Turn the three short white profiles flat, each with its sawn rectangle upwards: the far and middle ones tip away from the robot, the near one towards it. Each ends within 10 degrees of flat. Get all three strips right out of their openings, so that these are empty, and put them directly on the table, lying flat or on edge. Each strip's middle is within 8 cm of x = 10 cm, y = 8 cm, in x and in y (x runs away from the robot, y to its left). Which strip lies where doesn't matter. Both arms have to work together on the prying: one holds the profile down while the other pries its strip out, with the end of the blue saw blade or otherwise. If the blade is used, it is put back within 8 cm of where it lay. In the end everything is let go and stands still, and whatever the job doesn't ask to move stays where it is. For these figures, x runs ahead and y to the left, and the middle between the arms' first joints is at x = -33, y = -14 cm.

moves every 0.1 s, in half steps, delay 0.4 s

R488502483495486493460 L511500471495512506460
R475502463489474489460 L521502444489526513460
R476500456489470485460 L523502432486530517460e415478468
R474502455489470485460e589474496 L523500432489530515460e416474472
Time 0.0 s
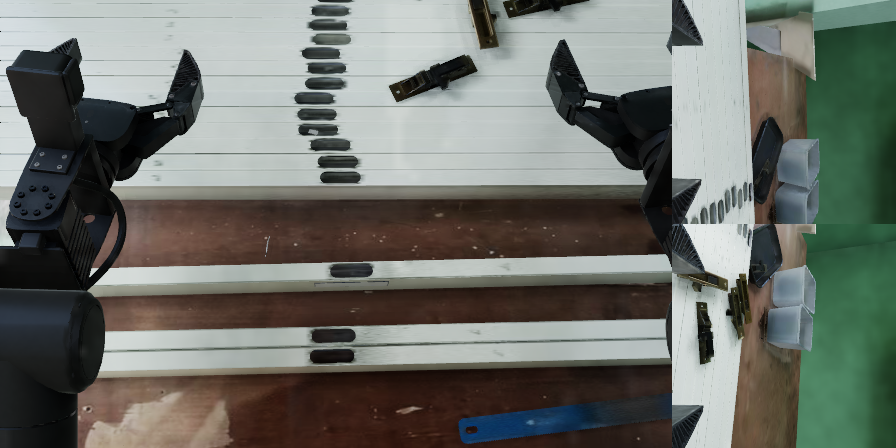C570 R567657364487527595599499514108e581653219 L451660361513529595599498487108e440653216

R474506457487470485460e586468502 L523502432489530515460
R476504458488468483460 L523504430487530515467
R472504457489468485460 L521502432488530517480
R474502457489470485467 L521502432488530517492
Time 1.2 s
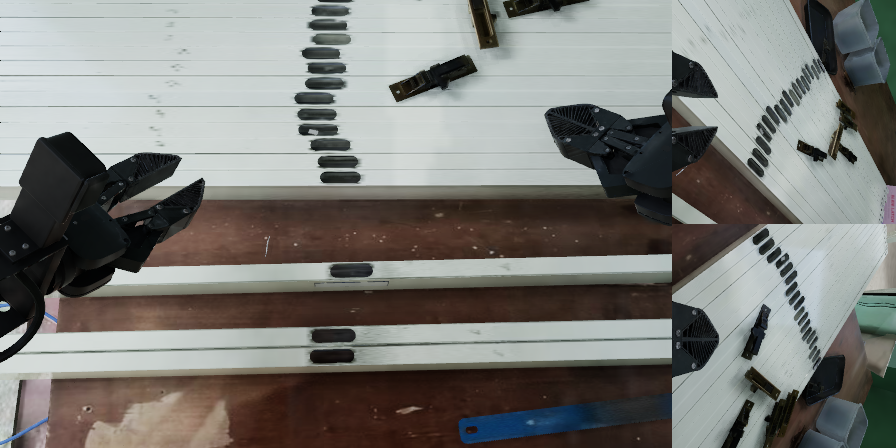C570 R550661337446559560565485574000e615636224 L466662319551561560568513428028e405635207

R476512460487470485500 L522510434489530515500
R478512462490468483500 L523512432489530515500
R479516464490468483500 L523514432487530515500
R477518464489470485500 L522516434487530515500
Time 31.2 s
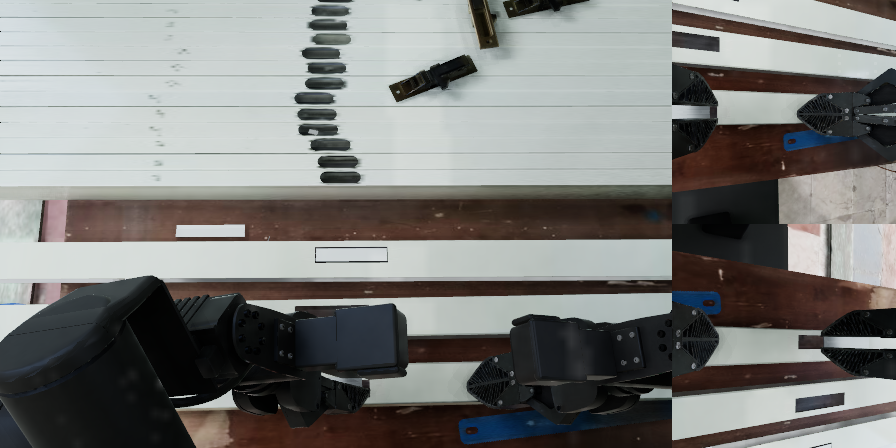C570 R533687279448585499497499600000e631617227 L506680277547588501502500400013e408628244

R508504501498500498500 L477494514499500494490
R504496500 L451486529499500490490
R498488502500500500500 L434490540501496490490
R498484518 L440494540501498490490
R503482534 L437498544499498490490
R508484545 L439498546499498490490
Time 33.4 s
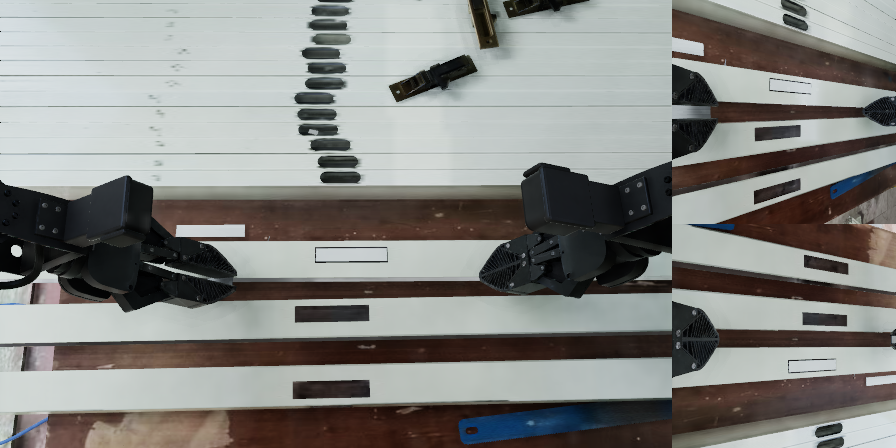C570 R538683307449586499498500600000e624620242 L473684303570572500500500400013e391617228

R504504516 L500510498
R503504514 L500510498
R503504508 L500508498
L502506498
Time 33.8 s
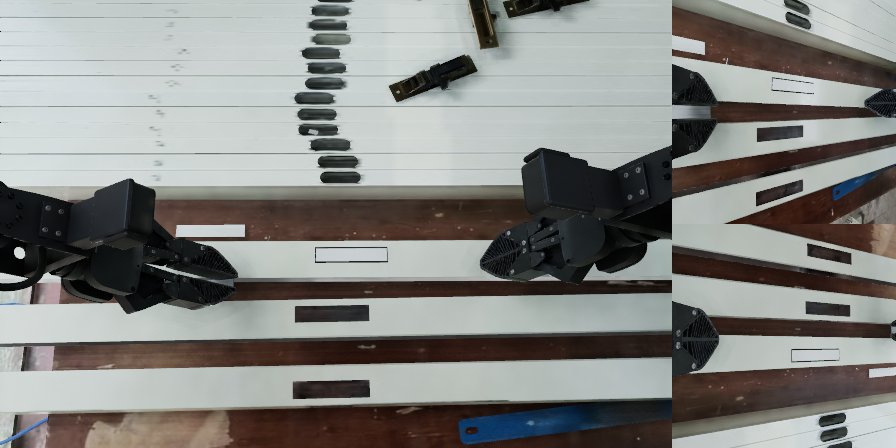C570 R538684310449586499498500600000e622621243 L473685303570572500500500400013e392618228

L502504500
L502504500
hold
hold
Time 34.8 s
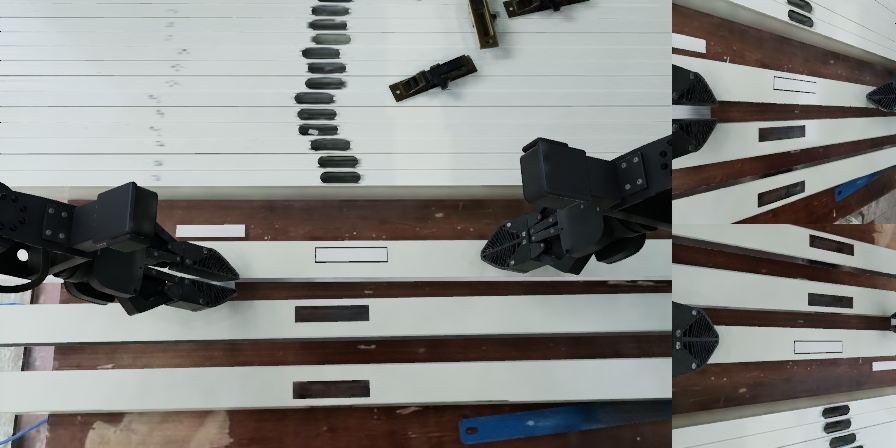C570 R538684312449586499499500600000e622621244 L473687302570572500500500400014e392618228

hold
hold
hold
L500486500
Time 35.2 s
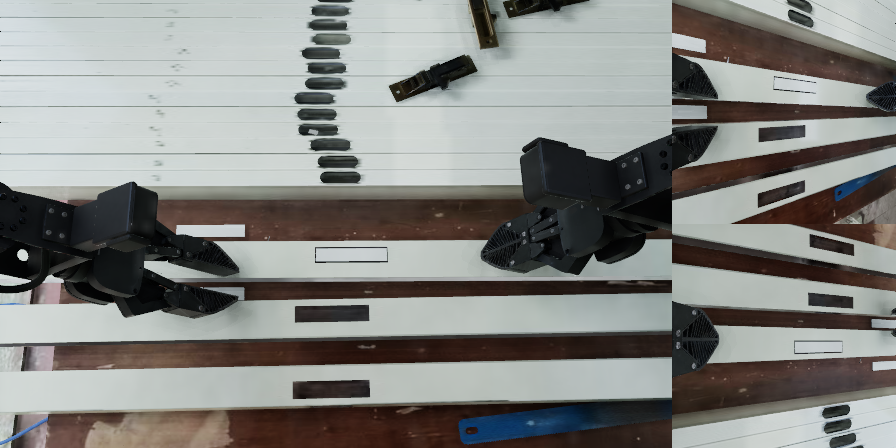C570 R538684312449586499499500600000e622621244 L473687302570572500500500400027e392618228

L500472500
L512458503487502507500
L525454506474504516500
L549456517472506517500
L556468519470506517500
L537480516485504509500
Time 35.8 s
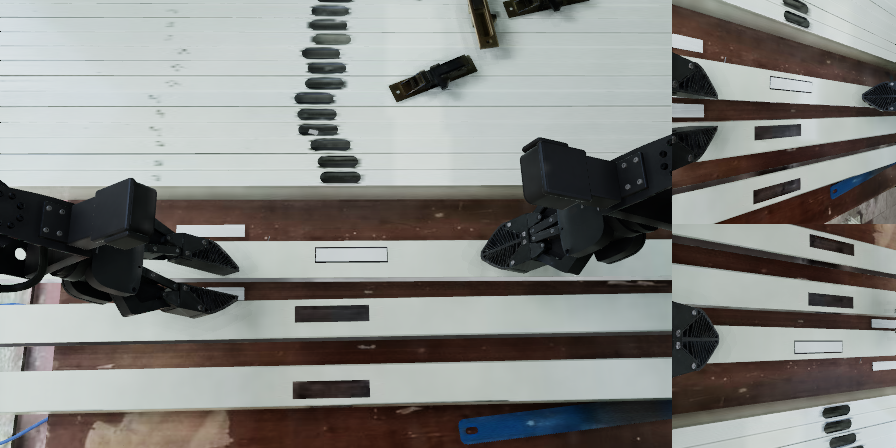C570 R538684312449586499499500600000e622621244 L473683302567574496501494400027e394618232

L531492513487504507500
L529502509481502512500
L539498510483504510500
L521498508489502505500
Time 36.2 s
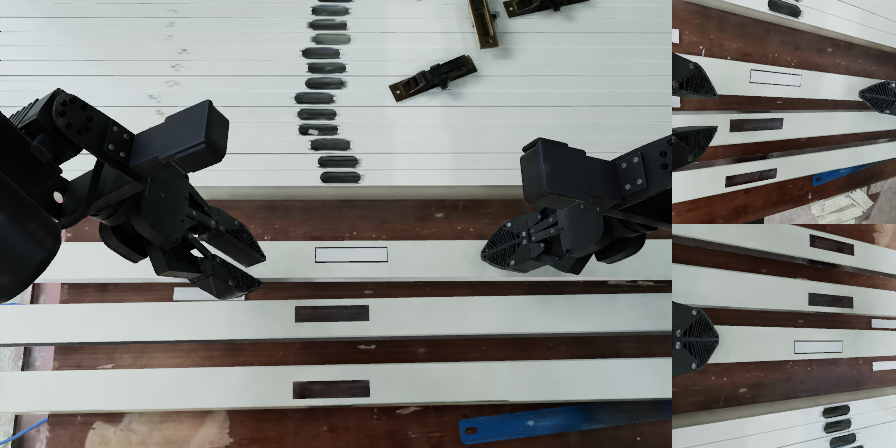C570 R538684312449586499499500600000e622621244 L483677304559578480499476403027e402620246

L514504505491502505500
L512510503489502507500
L516508504489502505500
L512506503492502503500
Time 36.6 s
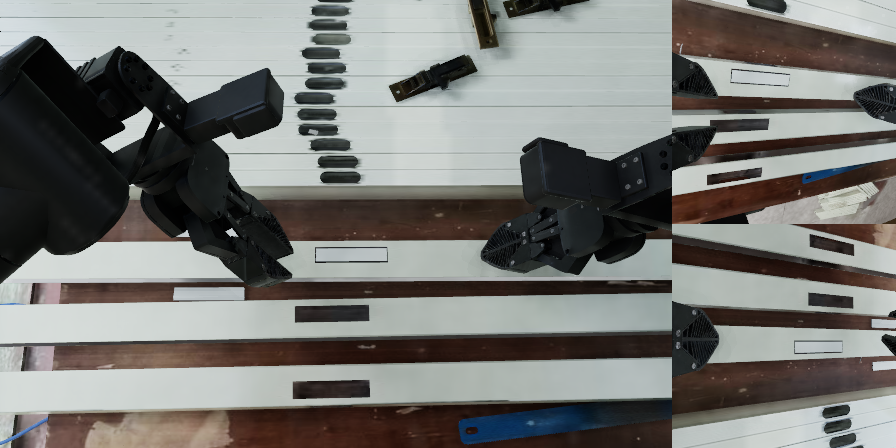C570 R538684312449586499499500600000e622621244 L488678305553579469499464407027e410620256

L510506503492502503500
L512506503491502505500
L512506503493500505500
L508504501e506484517
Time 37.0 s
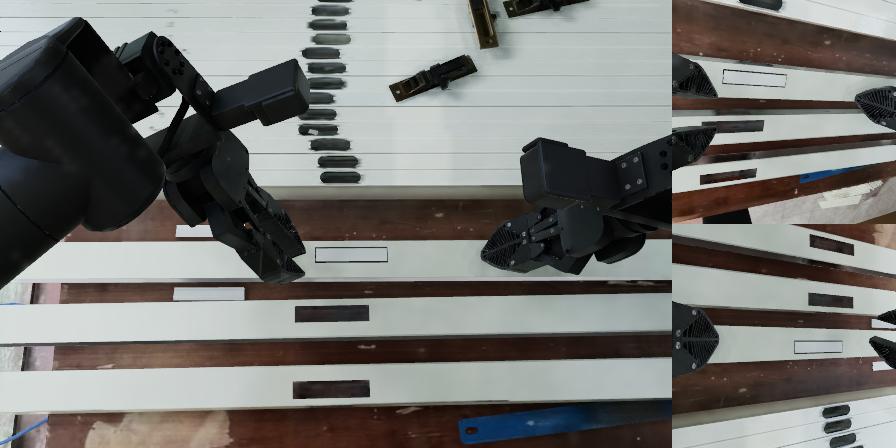C570 R538684312449586499499500600000e622621244 L490680306550578463500457410027e415620261

Le499484510
L494498503
L496498502
hold
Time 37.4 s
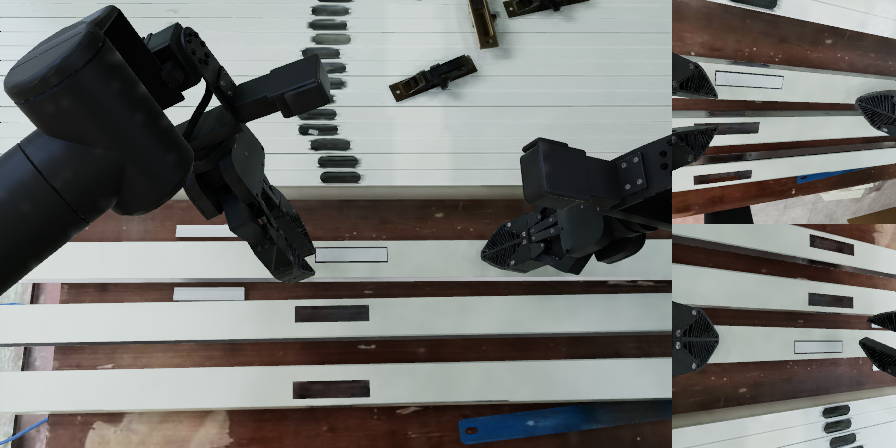C570 R538684312449586499499500600000e622621244 L493681306548578459500453412027e418619264

hold
hold
hold
R500508498 L512502501
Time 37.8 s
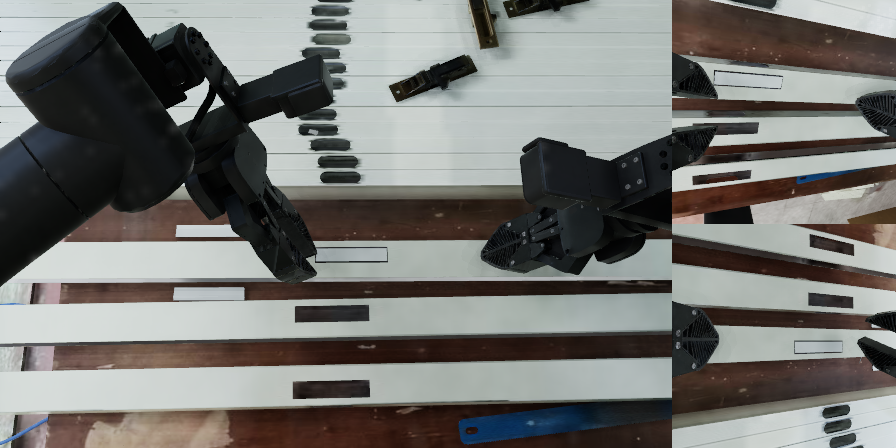C570 R538684312449586499499500600000e622621244 L493681306547578459501453412027e419618265

R500518498 L526504502
R502520498 L530510501
R500516496 L526514500
R502512498 L516516500
R504512496 L508518497
R508510499 L500520498
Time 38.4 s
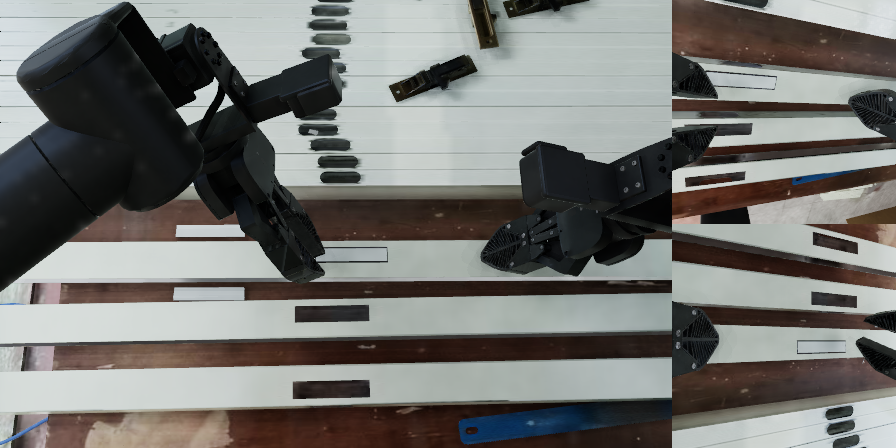C570 R539686312450586499499500600000e622622244 L496682306548578459500453411027e420618266

R510512497 L496522500e502498502
R508512497 L494520499e500498502
R508512497 L490522499
R508512497 L488522499
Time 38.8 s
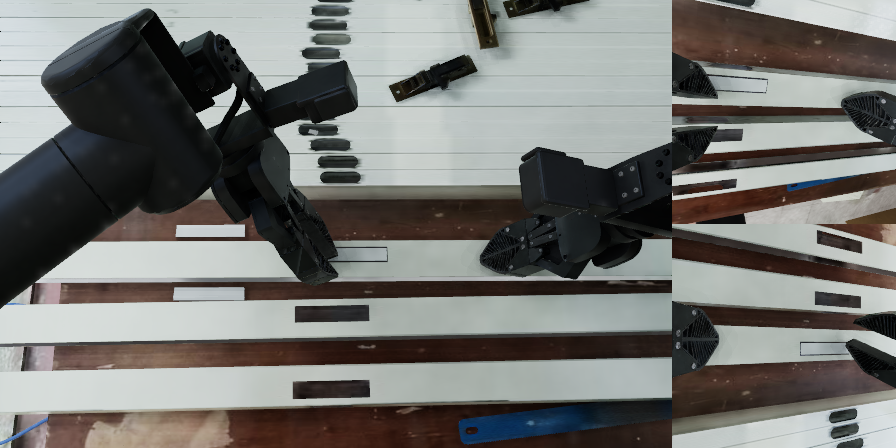C570 R539687312449586499498499600000e622622243 L498685306548578459501453412027e422619266

R508512497 L484520498
R508512497 L482520498
R508512497 L480520498
R508512497 L478518498497498506500
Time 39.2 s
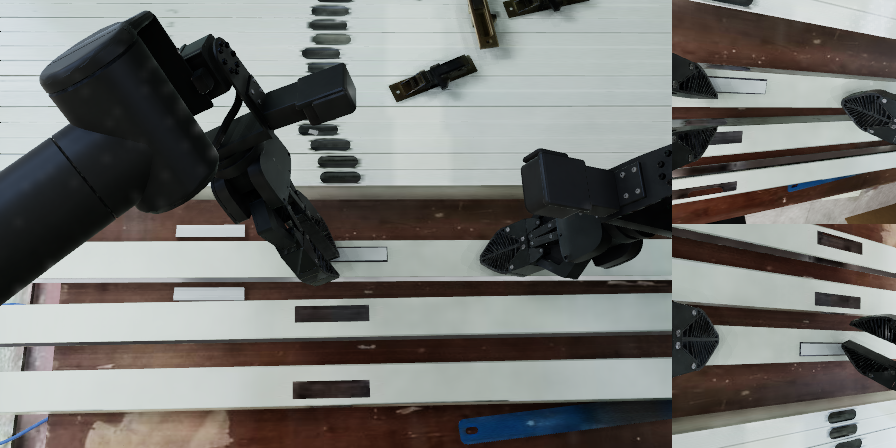C570 R539687312449586500498499600000e622622243 L498685307549577459498454411026e422619266

R508512497 L476518498497498506500
R508512497 L476518498
R508512497 L478516498
R508512497 L488500497
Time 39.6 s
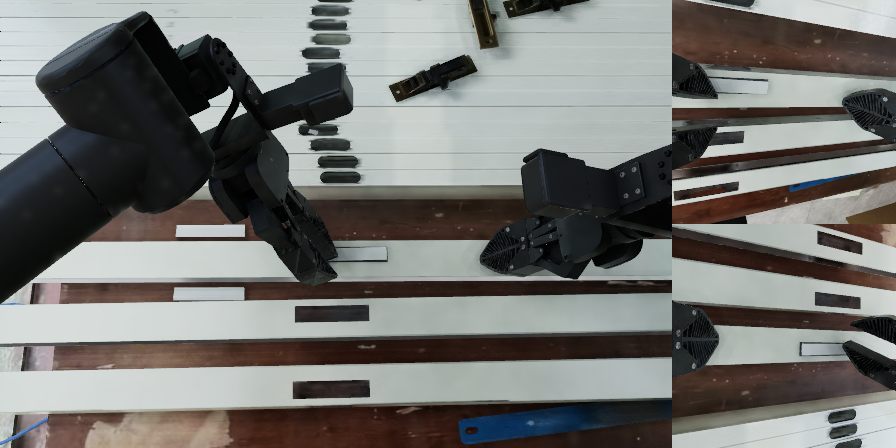C570 R539688312449586500498499600000e622622243 L498685307549577459498454411026e422619266

R509512495 L498484498499496506500
R509512495 L508478499
R509512495 L518476502
R509512495 L529486507514502499500
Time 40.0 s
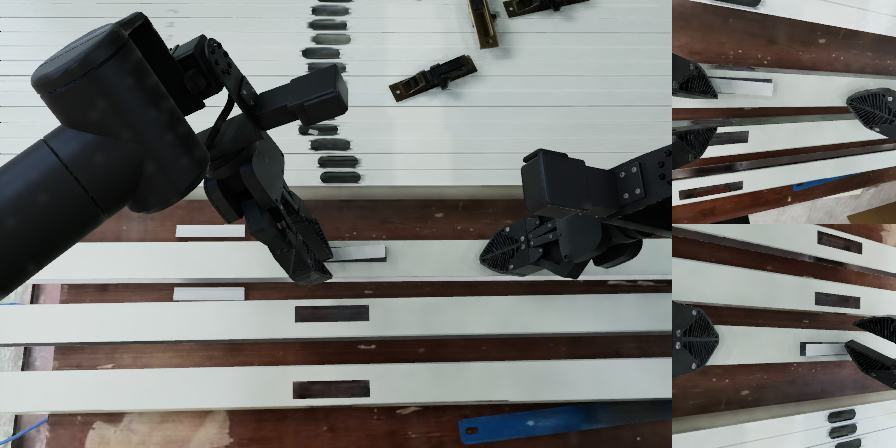C570 R539687312448586500498499600000e622622243 L496685306548577458499453412026e421618266

R509512495 L535496511528502499500
R509512495 L537502508532502499500
R509512495 L534506505530500499500
R509512495 L535508507530500499500
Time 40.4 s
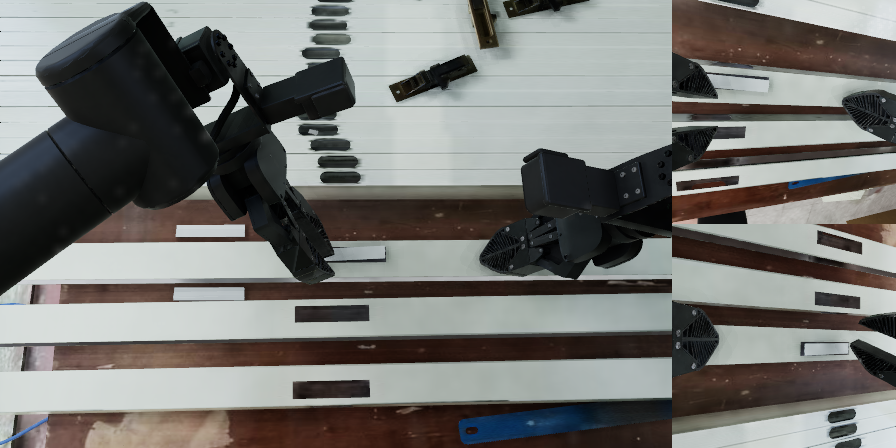C570 R539688312448586500498499600000e622622243 L499682307547580462501457410027e421618266

R509512495 L531508507530500501500
R509512495 L520504500516502500500
R509512495 L518506498514502499500
R509512495 L518510506520500500500
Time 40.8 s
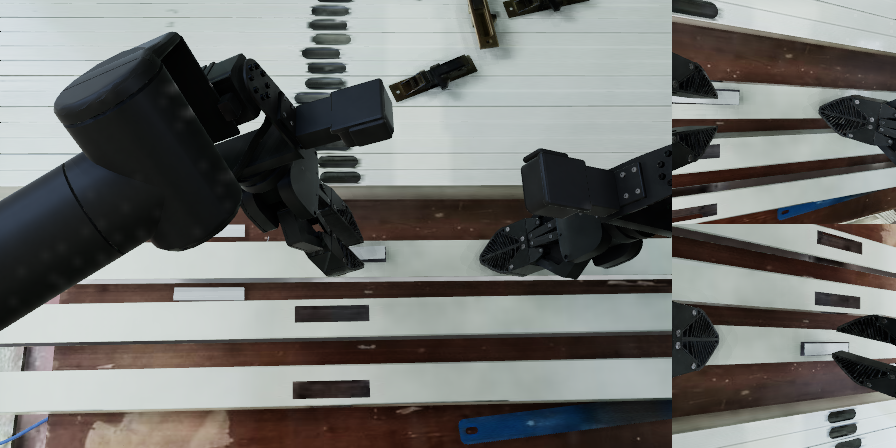C570 R539688312448586500498499600000e622622243 L506683310547587483501480402027e421621264

R509512495 L520508500516502500500
R509512495 L512508497510500501500
R509512495 L506510499
R509512495 L504512496
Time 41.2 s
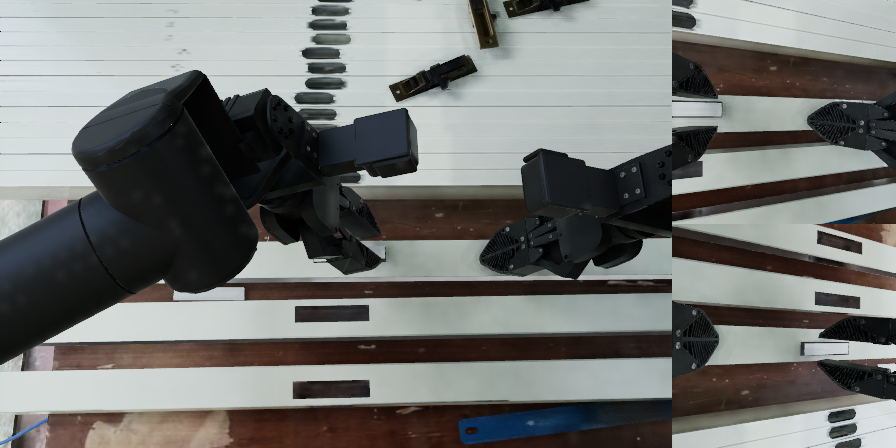C570 R539688312448586500498499600000e622622243 L510684312547588496501495400027e421624262

R509512495 L502516498
R509512495 L502516498
R509512495 L502512498
R509512495 L502504498
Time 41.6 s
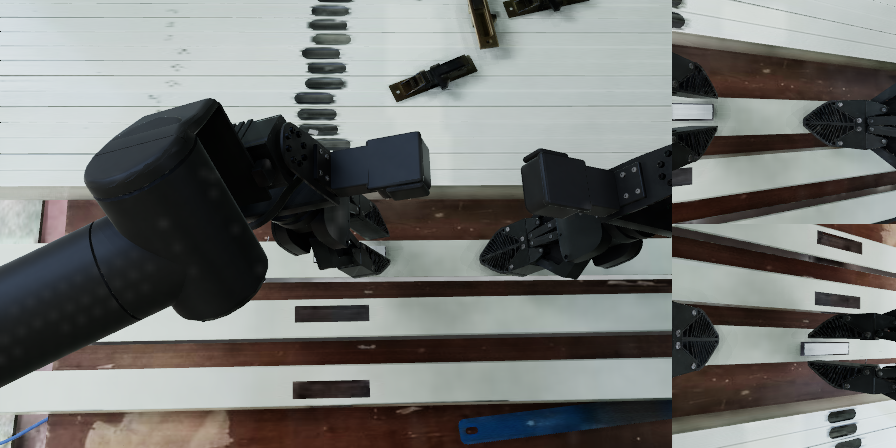C570 R539688312448586500498499600000e622622243 L512686312547588500501500400027e421626260

R509512495
R509512495
R509512495
R509512495
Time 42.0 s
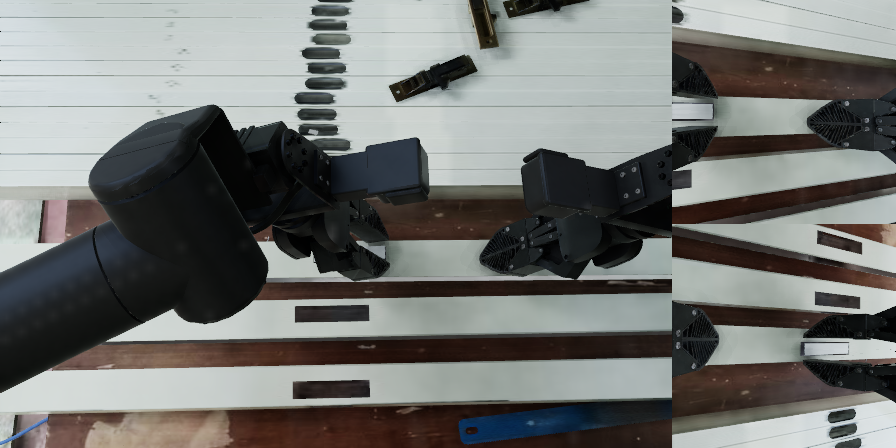C570 R539688312448586500498499600000e622622243 L512688312547588500501500400027e421626260

R509512495
R509512495
R509512495
R509512495 L500502498500500500472
R509512495 L500502498500500500472
R509512495 L500502500500500500482
R509512495 L498502500500500500488
R509512495 L498502500500500500488
R509512495 L500502500500500500488
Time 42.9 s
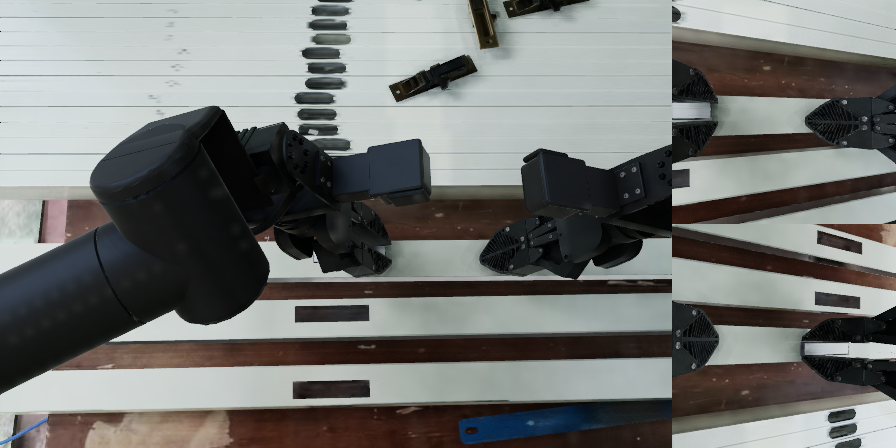C570 R539688312448586500498499600000e622622243 L512688312547588500501500400013e421626260

R509512495 L500498500
R509512495 L502494500
R509512495 L502482500
R509512495 L502472500
R509512495 L496458500
R509512495 L488450503
R509512495 L489464507
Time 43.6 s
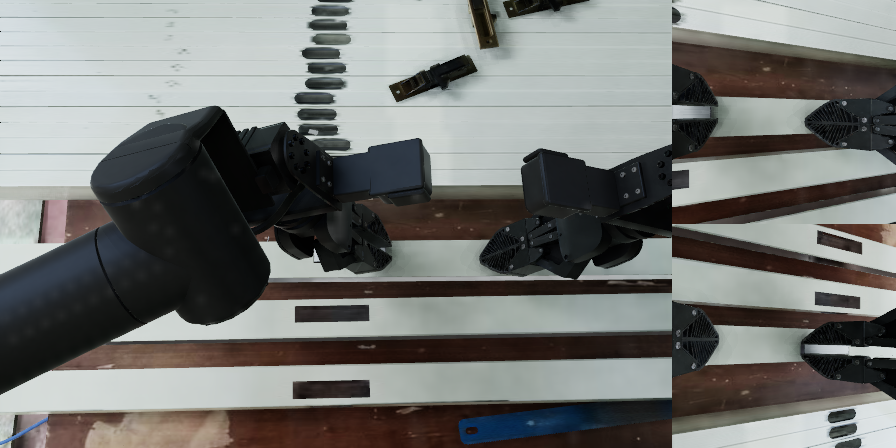C570 R539688312448586500498499600000e622622243 L512687312547588501501500400013e421626260

R509512495 L495484506
R509512495 L500494502
R509512495 L500496502
R509512495 L500496502
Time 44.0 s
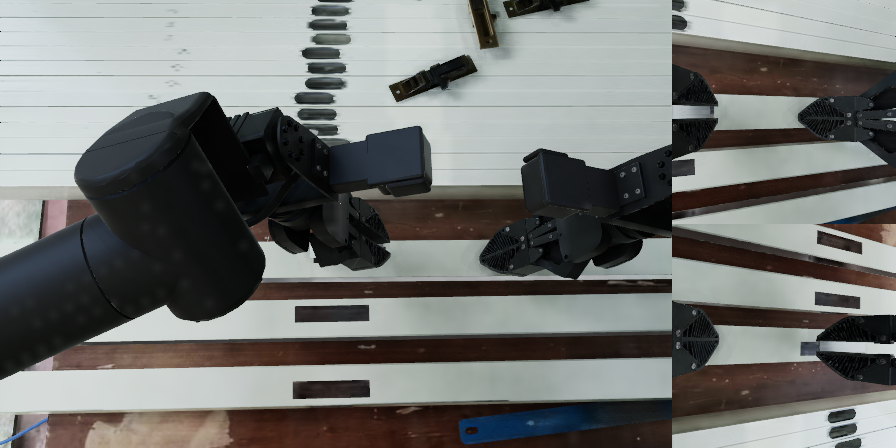C570 R539688312448586500498499600000e622622243 L511680312547588500501500400013e420624261

R509512495 L500496502
R509512495 L500496502
R509512495
R509512495
R509512495
R509512495
R506502497 L470494503498500496490
R502494498500500500500 L441488506499500492490
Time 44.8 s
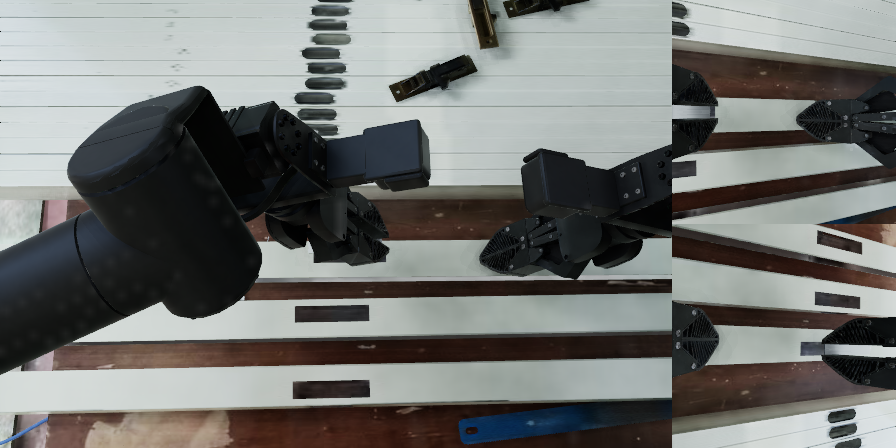C570 R539688312448586500498499600000e622622243 L511680312547588500501500400013e417623260

R498488500 L431490511501498492490
R500484500 L435494506501500492490
R504480500 L431496507499500492490
R508480501 L431498509499498494490
R508480501 L431498511501498494490
R510480501 L429498509501498492490
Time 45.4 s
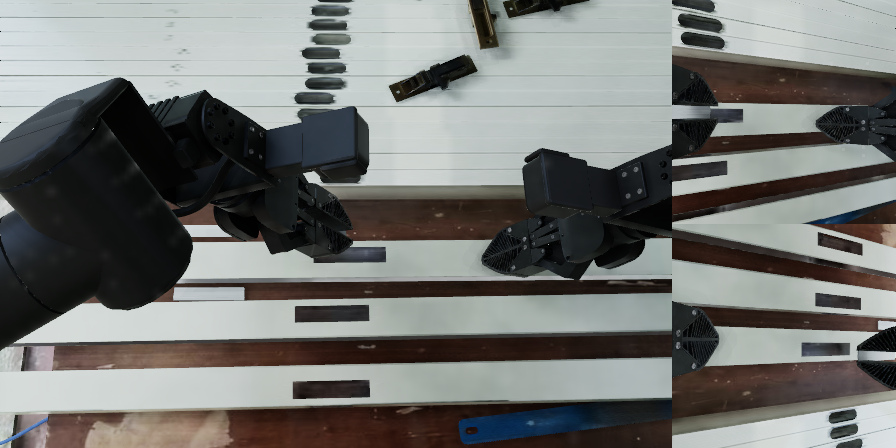C570 R539686312449586499498499600000e622621243 L499677313552585500500500400013e409621254

R510482503 L429502511499498492490
R512482501 L429504509499498492490
R512482501 L427502511499498492490
R512482501 L429504509499498494490
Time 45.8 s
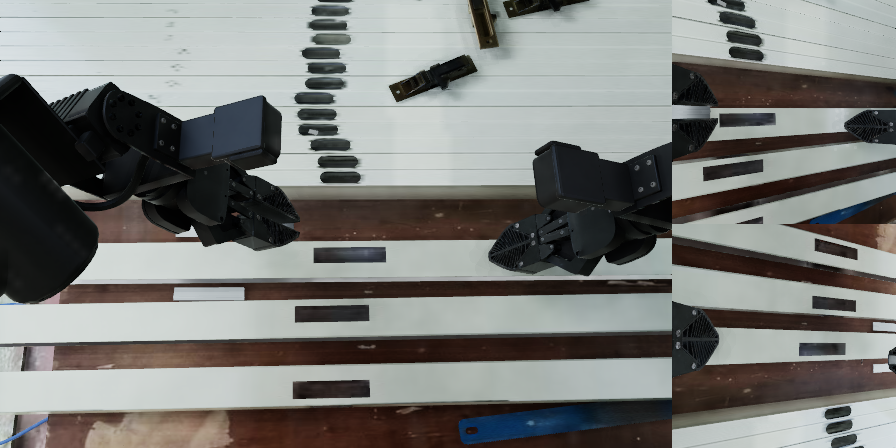C570 R541683312449586499498499600000e624620242 L485675315557582500500500400013e400617247

R512484499 L431506511499498494490
R512482501 L429506509499498492490
R512484499 L429506511501498492490
R512484499 L431516511499498492490
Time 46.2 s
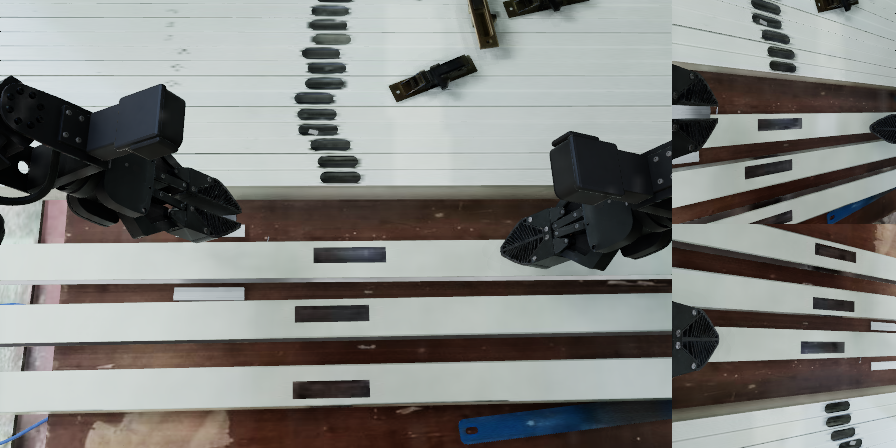C570 R543680312449586500498499600000e625618242 L471675317562578500500500400013e395614241

R512484499 L439524510499498494490
R508488499 L447524507499498494490
R506490499 L465516505
R508490499 L482524502
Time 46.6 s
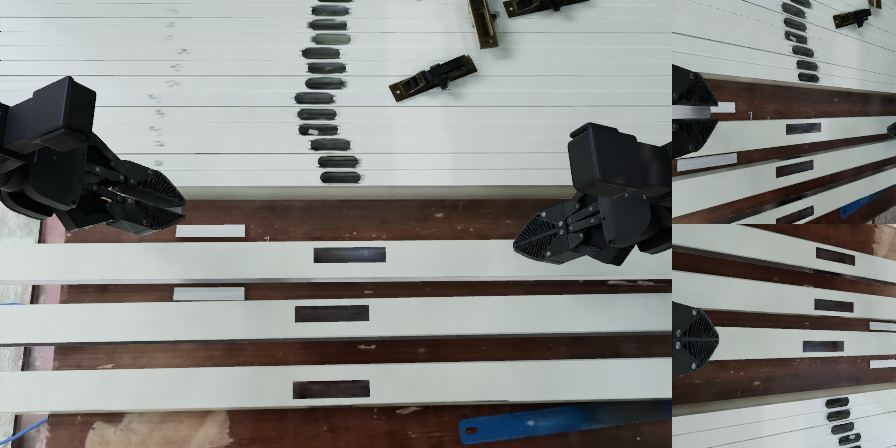C570 R546677312449586500498499600000e627616241 L457676319567574500499500400013e392612237

R510488499 L498528500
R508488499 L502528498
R506490499 L502524498
R504494498 L500518500
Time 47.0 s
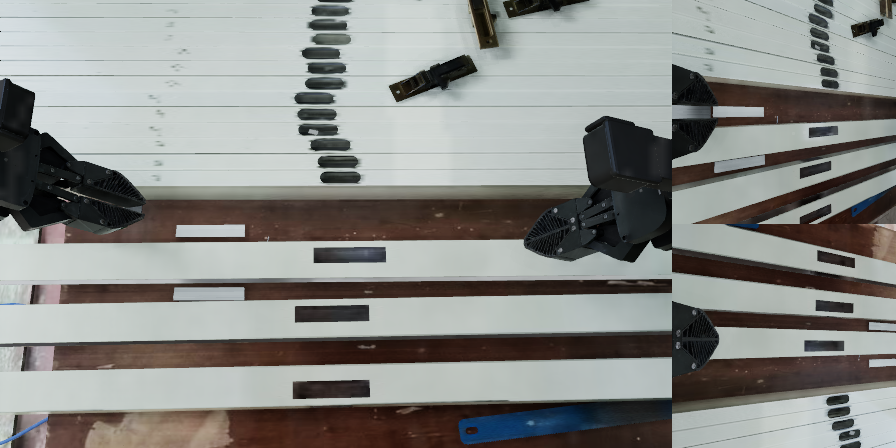C570 R548674312449586500498499600000e628614241 L449679320569572500500500400013e393613237

R506492499 L500516498
R506490497 L502516498
R508488499 L502518498
R508488499 L502518498
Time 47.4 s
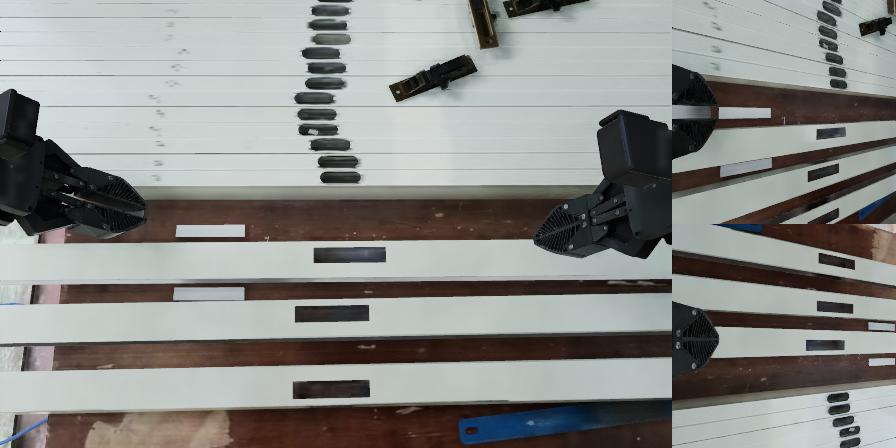C570 R550673313449586500498499600000e629613240 L449683320569572500500500400013e394615238

R506492499 L500512498
L502508498
L502506500
L502504498
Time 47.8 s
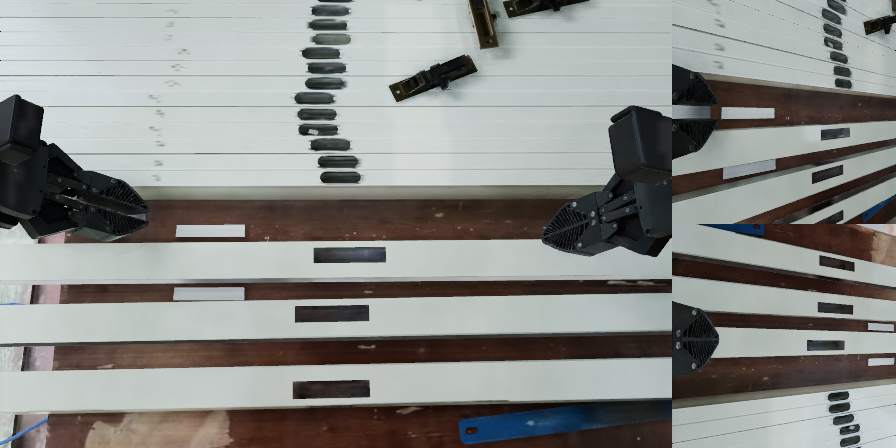C570 R551671312449586500498499600000e630612240 L449686320569572500500500400013e394616238

L502504498
L502504498
hold
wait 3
L500500500500500500515
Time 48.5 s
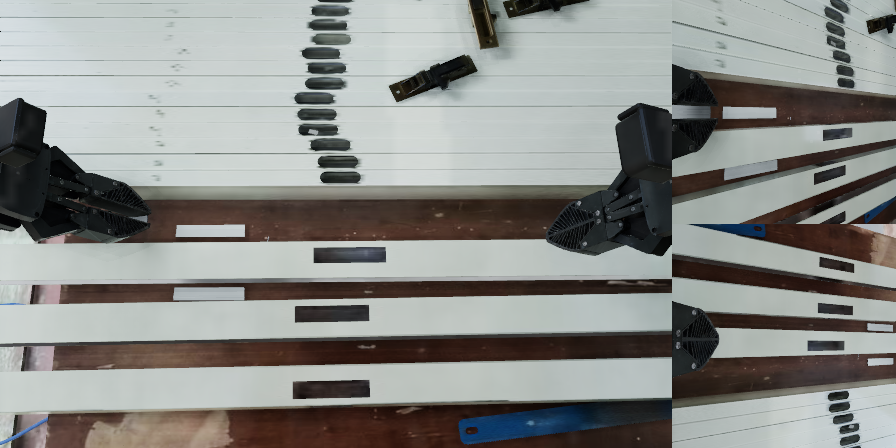C570 R552670312449586500498499600000e630611239 L449686320569572500500500400013e395616238

L500500500500500500515
L500500500500500500513
L500500500500500500506
hold
hold
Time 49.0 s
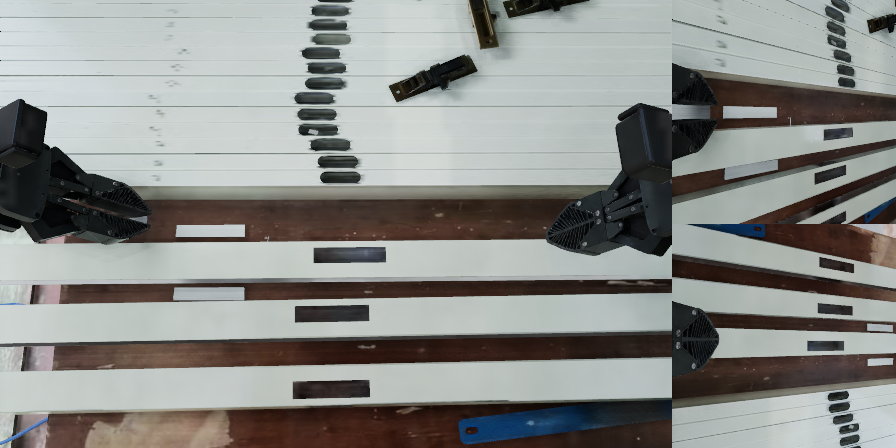C570 R552670312449586500498499600000e630611239 L449686320569572500500500400022e395616238

hold
hold
L500486500
L500472500
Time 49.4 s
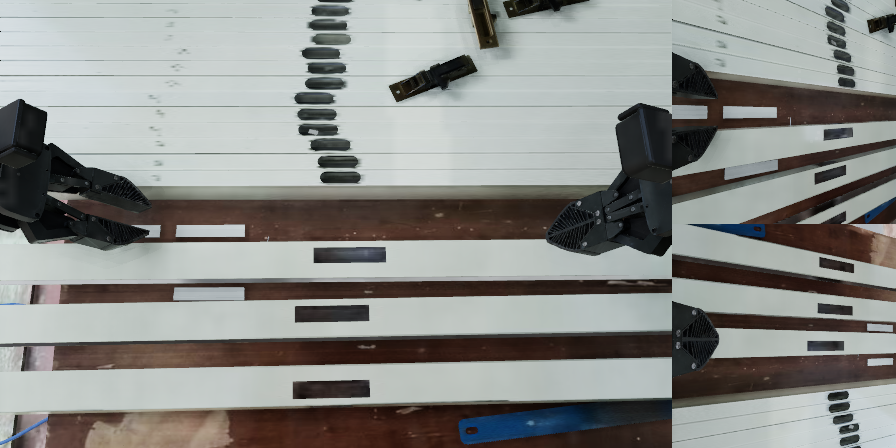C570 R552670312449586500498499600000e630611239 L449686320569572500500500400027e394616238

L482444500
L466420503
L447418505
L441426504
L433432504
L427436505
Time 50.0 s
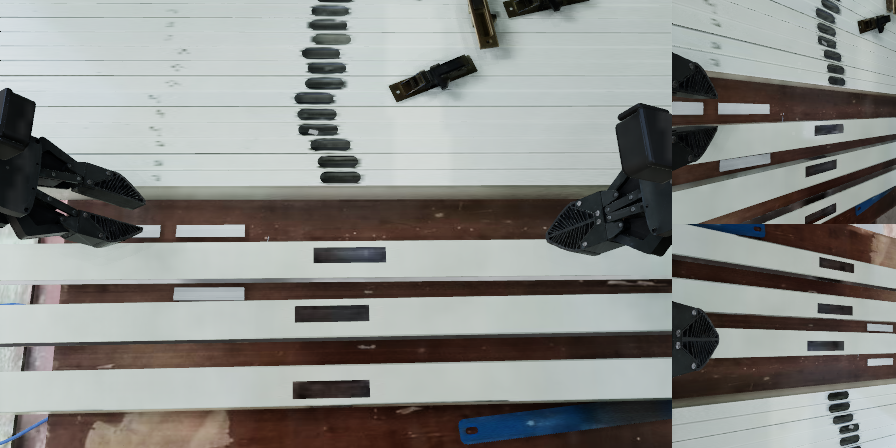C570 R552670312449586500498499600000e630611239 L447677319570572499500499400027e392612237

L453462506
L484486504
L498496500
hold
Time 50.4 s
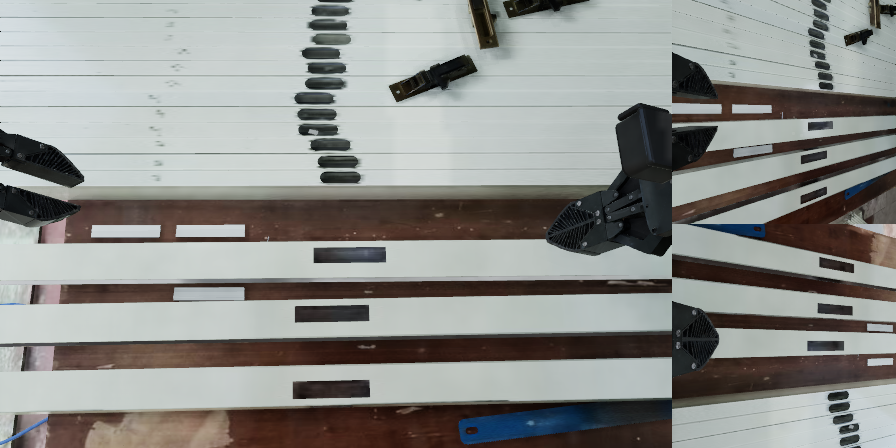C570 R552670312449586500498499600000e630611239 L434664319569572499499499400027e388606235

hold
hold
hold
hold
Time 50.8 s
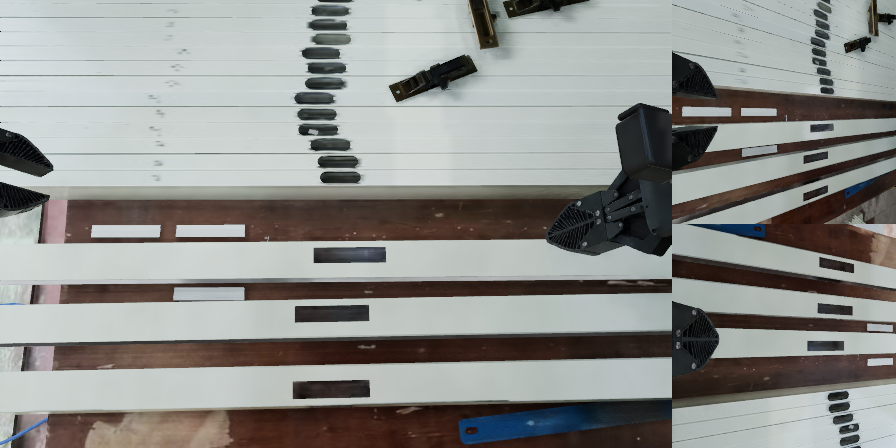C570 R552670312449586500498499600000e630611239 L432662320569572500500500400027e388604235

hold
hold
hold
hold
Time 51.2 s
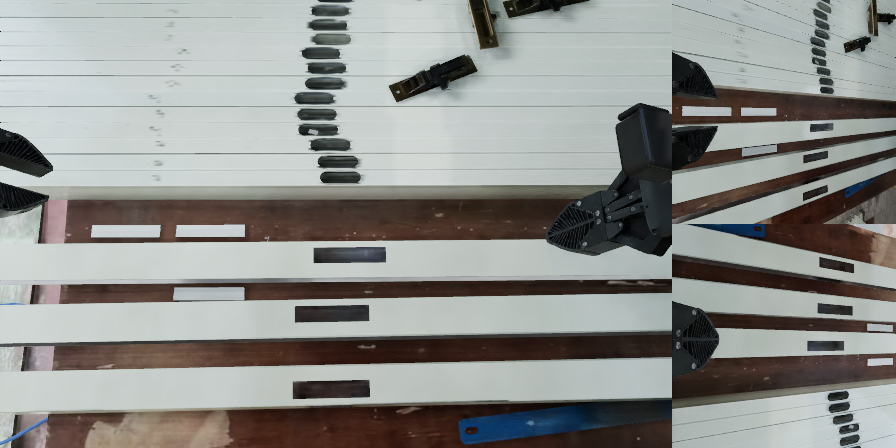C570 R552670312449586500498499600000e630611239 L432662320569572500500500400027e388604235

hold
hold
hold
hold
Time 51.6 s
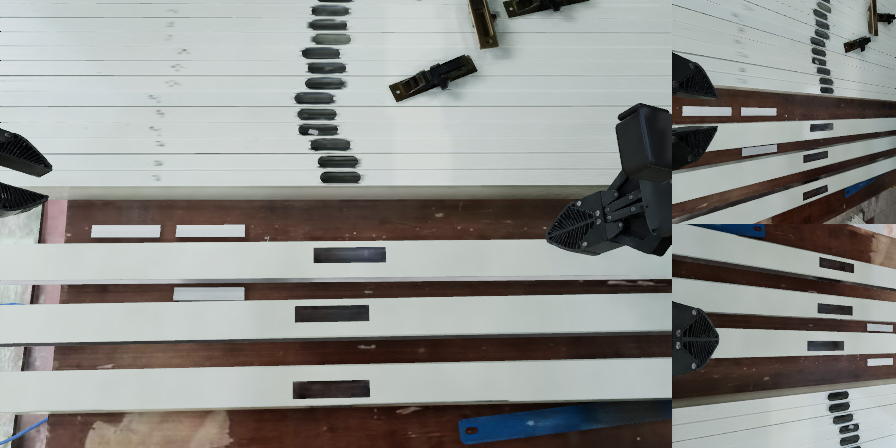C570 R552670312449586500498499600000e630611239 L432662320569572500500500400027e388604234

done
